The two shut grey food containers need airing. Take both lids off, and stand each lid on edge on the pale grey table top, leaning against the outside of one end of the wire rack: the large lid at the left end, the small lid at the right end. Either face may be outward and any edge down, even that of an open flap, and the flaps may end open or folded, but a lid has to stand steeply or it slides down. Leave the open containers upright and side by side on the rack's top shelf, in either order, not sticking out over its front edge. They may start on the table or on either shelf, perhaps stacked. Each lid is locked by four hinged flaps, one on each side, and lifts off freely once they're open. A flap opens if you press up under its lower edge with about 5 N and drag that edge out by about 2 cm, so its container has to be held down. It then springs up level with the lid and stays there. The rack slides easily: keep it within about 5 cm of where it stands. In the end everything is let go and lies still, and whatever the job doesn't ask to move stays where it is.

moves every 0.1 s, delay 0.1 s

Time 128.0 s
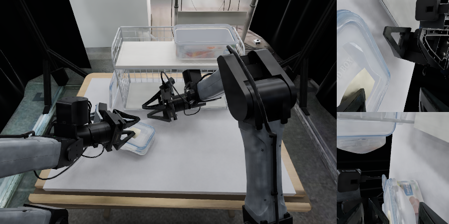C548 R482625364403522488521597511053 L476621345569545556535411528054

R497520484490497499500 L487547478482494508500
R497520485491497499500 L487547478482494508500
R497518486492497500500 L487548478482494508500
R496518487493498500500 L487548478482494507500
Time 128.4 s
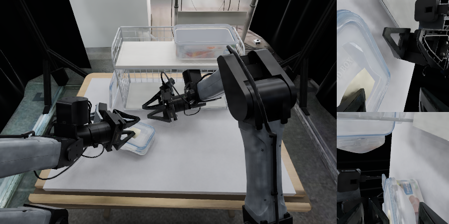C548 R482625363403522487521597509053 L476621345569545556535411528054

R496518487493498500500 L487547478482494507500
R497518486492498500500 L487547478482494507500
R497520484490497499500 L487547478482494507500
R497520484490497499500 L487547478482494508500
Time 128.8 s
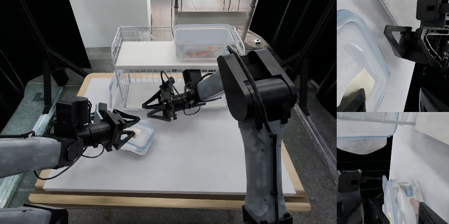C548 R482625363403522488521597510053 L476621345569545556535411528054

R497519485491497499500 L487547478482494508500
R496518487493498500500 L487547478482494507500
R496517488493498500500 L487547478482494507500
R497518487492498500500 L487547478482494507500
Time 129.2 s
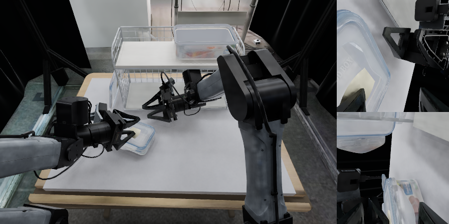C548 R482625363403522488521597510053 L476621345569545556535411528054

R497519485491497499500 L487547478482494507500
R497519485491497499500 L487547478482494507500
R497518486492498500500 L487547478482494507500
R496517488493498500500 L487547478482494507500
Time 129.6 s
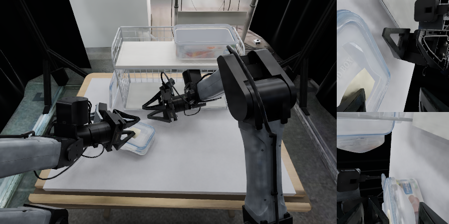C548 R482625363403522488521597509053 L476621345569545556535411528054

R497518486492498500500 L487547478482495507500
R497519485490497499500 L487547478482495507500
R497519485490497499500 L488547478482495507500
R497518486492498500500 L489547477482495507500
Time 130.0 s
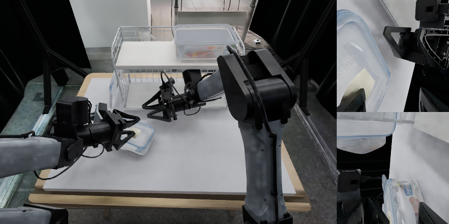C548 R483625363403522487522597508053 L476621345569545556535411528054

R496517488494498500500 L488547477482495507500
R497518486492498500500 L488547478482495507500
R497519484490497499500 L488547478482495507500
R497519484490497499500 L488547478482495507500
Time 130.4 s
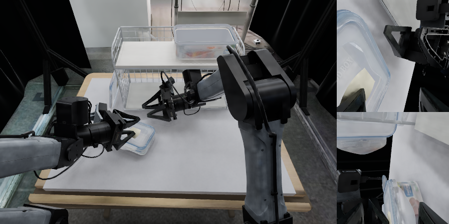C548 R482625363403522488521597510053 L476621345569545556535411528054

R497518485491498499500 L488547477482495507500
R496517487493498500500 L488547477482495507500
R496517487493498500500 L488547478482495507500
R497518486491498499500 L488547478482495507500
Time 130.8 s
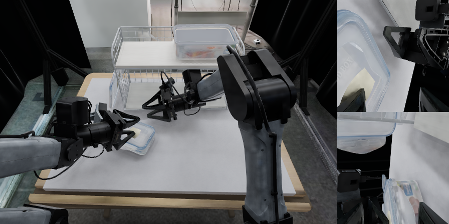C548 R482625363403522488521597510053 L476621345569545556535411528054

R497519485491497499500 L488547478482495507500
R497519485491497499500 L488547478482495507500
R497518486493498500500 L488547478482495507500
R496517488493498500500 L488548477482495507500
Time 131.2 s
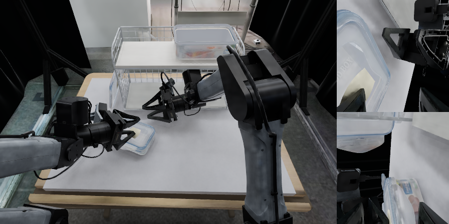C548 R482625363403522487521597509053 L476621345569545556535411528054

R497518486492498500500 L488548477482495507500
R497519485490498499500 L488547478482495507500
R497519485490497499500 L488547478482495507500
R494524479490499499500 L488547478482495507500
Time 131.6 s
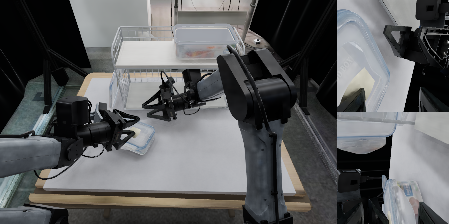C548 R482625363403522488521597509053 L476621345569545556535411528054

R490528476492502498500 L488547477482495507500
R489532467487504498500 L488547477482495507500
R490532461481506496500 L488547478482495507500
R492523462480507497500 L488547478482495507500
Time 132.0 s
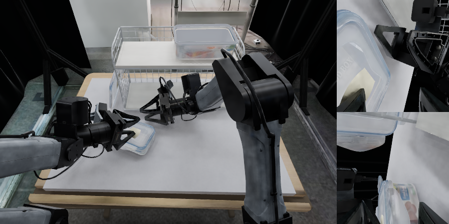C548 R479629359402519492518597516053 L476621345569545556535411528054

R494516463481508498500 L488547478482495507500
R496511471483506497500 L488547477482495507500
R498511479483504496500 L488547477482495507500
R499495487491497502500 L488547478482495507500
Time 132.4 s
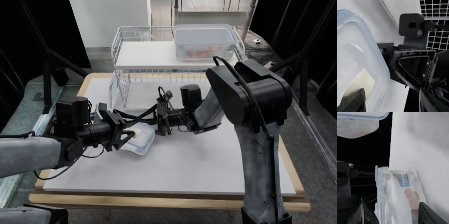C548 R478630354402518495518598508053 L476621345569545556535411528054

R500480489497491508500 L488547478482495507500
R502468487501485511500 L488547477482495507500
R503462486502481512500 L488547477482495507500
R502464486503481512500 L488547478482495507500
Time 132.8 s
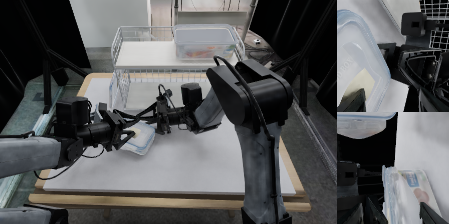C548 R478627354401514493514599507055 L476620345570545556535411528054

R500470485503483510500 L487549478481494508500
R501478490501487507500 L486553477480494509500
R503481497502491506500 L485555477479493509500
R505482503503493506500 L485555477479493509500
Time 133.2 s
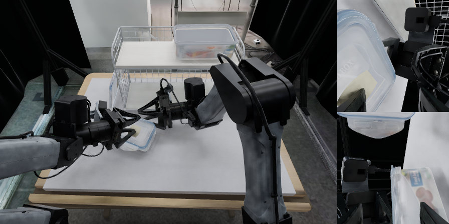C548 R479622355401509489508599509055 L476618345571543556534410526053

R506484507502494504500 L485556477479493509500
R505486508500498502500 L485556477479493509500
R504490507500502500500 L484556477479493509500
R505494507499506498500 L485555477479493509500
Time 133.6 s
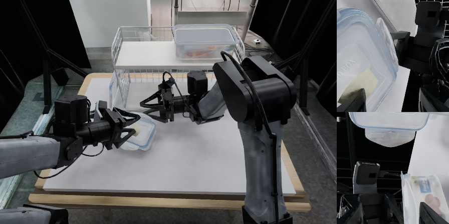C548 R481618360401506489505599513055 L476619345570544556534410527053

R505495508497509496500 L486553477480494508500
R503500507495511492500 L487550478481494508500
R502506507494514487500 L487550478481494508500
R502504505499511490500 L487550478482494508500
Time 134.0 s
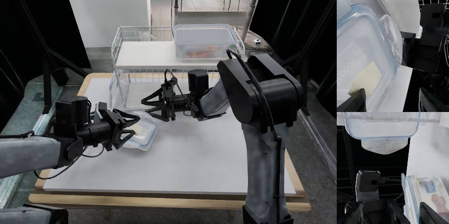C548 R482618362401514497514599500055 L476620345570545556535411528053

R500503503504506495500 L487550478482494508500
R499503499503503498500 L487548478482495507500
R499503496 L488547478482495507500
R508509487499501498500 L488547478482495507500
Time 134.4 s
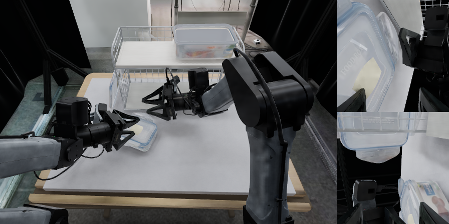C548 R483619364402518503518598502055 L476621345569545556535411529053

R517515479 L488547477482495507500
R526522470498501498500 L488547478482495507500
R532531463495501498500 L488547478482495507500
R528533454494499498500 L488547478482495507500
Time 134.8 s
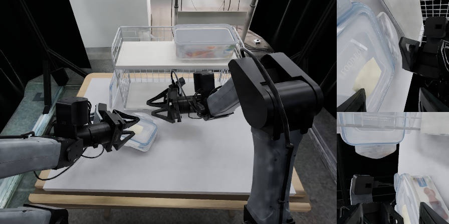C548 R489622360402520506520598503055 L476621345569545556535411529053

R522529448494498499500 L488548477482495507500
R508520442496497500500 L488548477482495507500
R497514439497497500500 L488547478482495507500
R486513451495497500500 L488547478482495507500
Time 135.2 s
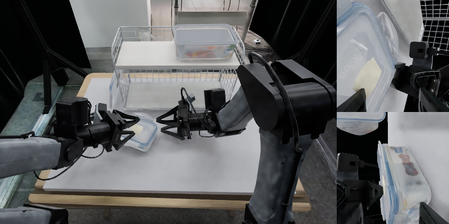C548 R495627348402521507521598504055 L476621345569545556535411529053

R478515463492496499500 L488547478482495507500
R475520480490496498500 L488547478482495507500
R476525489489497497500 L488547478482495507500
R478525488489496497500 L489547477482495507500
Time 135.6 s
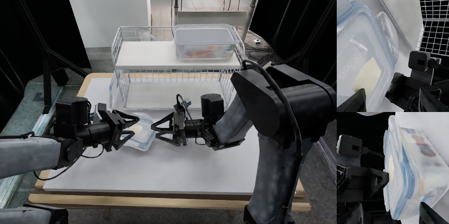C548 R490626343402518505518598509055 L475621345568546558535411529053

R482523485490496496500 L490548476481496507500
R488505484493491503500 L492547475481497506500
R494489488497488509500 L492547475481497506500
R497479486500482513500 L492548474481497506500
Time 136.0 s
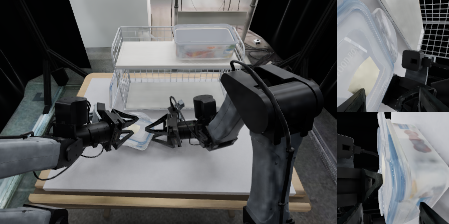C548 R486628342402518502518598507054 L475621345567546558535411529053

R499469484502477514500 L492548474481497506500
R499471483502479512500 L492548474481497506500
R498475482503482510500 L492548474481498506500
R500481477500484507500 L492552472480498506500
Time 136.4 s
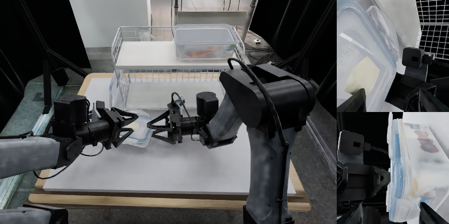C548 R487625344401510496510599509055 L474619346567544559535410528053

R503483474499485505500 L492553471479498506500
R506482471499486504500 L492553471479498507500
R508479471502488505500 L491552473480497507500
R509478473506492505500 L490551475481497507500
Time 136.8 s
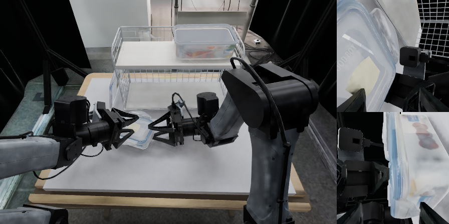C548 R488625342401511492511599502055 L475620345568544558534410528053

R511479473505495505500 L490551475481496508500
R512481473503498504500 L490551475481496508500
R511485474500499502500 L489552476481496508500
R509492478496508496500 L489551476481496508500
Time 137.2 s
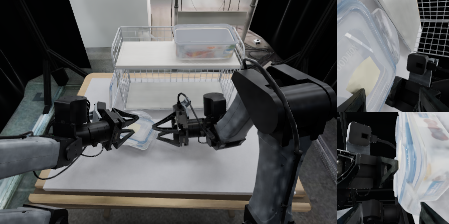C548 R492621339401510496510599507055 L475620345569545557534411529053

R508499483494518490500 L489550477482496508500
R506502487495515492500 L487550478482495508500
R503502492497509496500 L486549479483494509500
R502512492494505497500 L486548480483494509500
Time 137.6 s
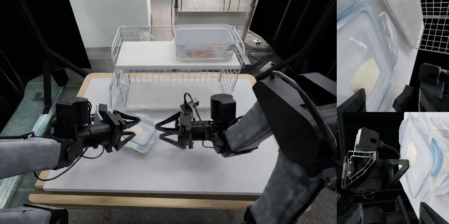C548 R495616337402516511516598509055 L476621344570545555534411530053

R501518489490503497500 L486548480483494509500
R501517488491501497500 L486548480483494509500
R501516487491501498500 L486548480483494509500
R500514488493501498500 L486548480483494509500
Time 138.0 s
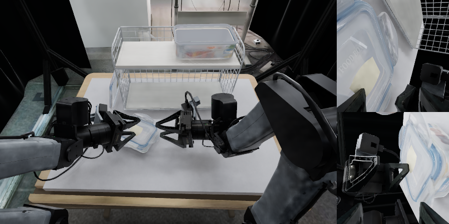C548 R495617338402517512518598506055 L476621344570545555534411530053

R500513488494501498500 L486548480483494509500
R500514488493500498500 L485548480483494509500
R500513487493500499500 L486548480483494509500
R500513487493500499500 L486548480483494509500
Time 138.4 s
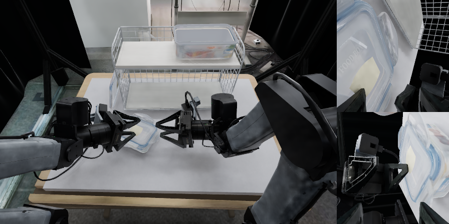C548 R495617338402517512518598506055 L476621344570545555534411530053

R500513487493500499500 L486548480483494509500
R500514487493500498500 L486548480483494509500
R500514487493500498500 L486548480483494509500
R500514487493500498500 L485548480483494509500
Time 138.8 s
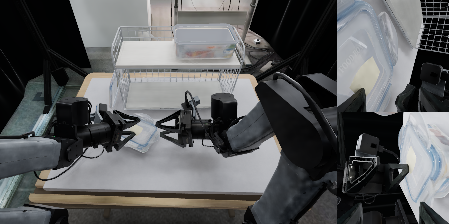C548 R495617338402517512518598506055 L476621344570545555534411530053

R500514487493500498500 L485548480483494509500
R500514487494500498500 L486548480483494509500
R500513487494500499500 L486548480483494509500
R500513487494500499500 L486548480483494509500
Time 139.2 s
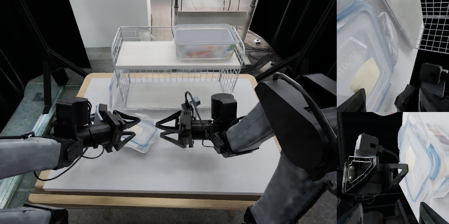C548 R495617338402517512518598505055 L476621344570545555534411530053

R500514487493500498500 L486548480483494509500
R500515486492500498500 L486548480483494509500
R500515486493500498500 L486548480483494509500
R500514487493500498500 L486548480483494509500
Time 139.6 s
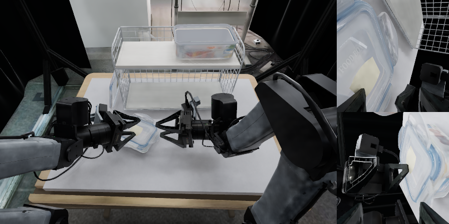C548 R495617338402517512518598505055 L476621344570545555534411530053

R500514487493500498500 L486548480483494509500
R500514487494500498500 L486548480483494509500
R500513487494500499500 L486548480483494509500
R500513487494500499500 L486548480483494509500
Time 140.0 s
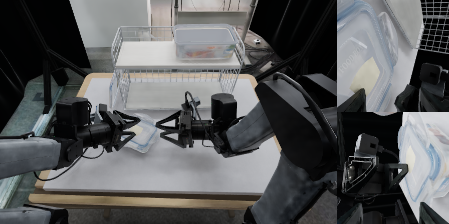C548 R495617338402517512518598505055 L476621344570545555534411530053

R500514487493500498500 L485548480483494509500
R500515486492500498500 L485548480483494509500
R500515486493500498500 L486548480483494509500
R500514487493500498500 L486548480483494509500
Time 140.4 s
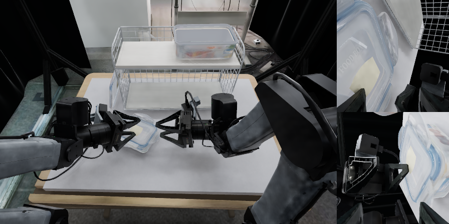C548 R495617338402517512518598505055 L476621344570545555534411530053

R500514487493500498500 L486548480483494509500
R503525487492504498485 L490533487488496506500
R507536487492508497485 L495518494494498503500
R500541489488508497493 L497496496497499502500
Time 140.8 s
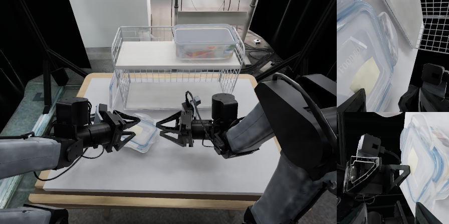C548 R495617338402515515517598511041 L476621344570545555534411530053

R492540492484507496500 L499475498499500500500
R484529497486505497500 L486463490
R480522499488503498500 L474450486503500500500
R486518499489502498485 L470452488510505507500
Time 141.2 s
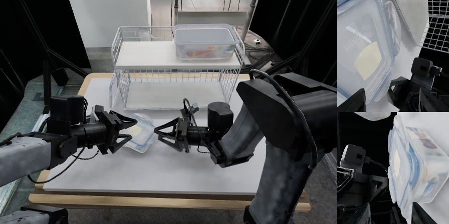C548 R492623338403517518519598505041 L473617339568551552534415539054

R493514498491503498485 L473459491516511514500
R497513495492502498479 L484475501519516519500
R497512493492501498485 L492488507520518523500
R497506493493500498488 L498495510517517521500
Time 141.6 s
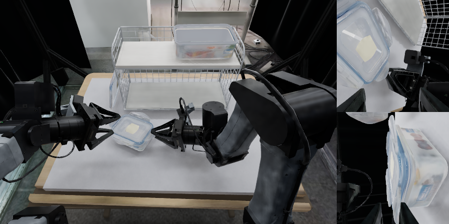C548 R490623340404518519519598502016 L464606336564554554547416528054

R497500493494500498495 L498501509513513518500
R497490493496500499493 L498502509511510516496
R496484494 L499502509509509515500
R498476493 L499501510509508514500
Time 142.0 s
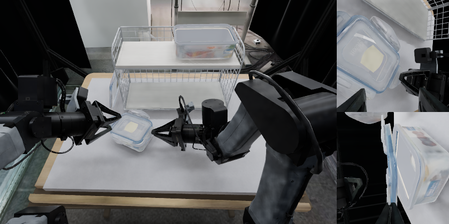C548 R490620340404520519520598499001 L464608338561560552564424512051

R500468492 L498500510508508514500
R515469492503502495500 L498500510508508514500
R530476494509503491500 L499500511508508514500
R547487494517505486500 L499502510508508514500
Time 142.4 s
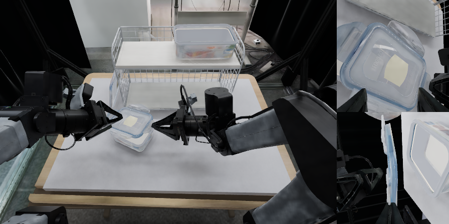C548 R493611338405524519524597494001 L463608340558563552572431503051

R556491495523505483500 L498502510508507513500
R560492491526505480500 L498501511508507513495
R561490490528505478500 L498499512509507513495
R559491490528506475500 L499498512509508513500
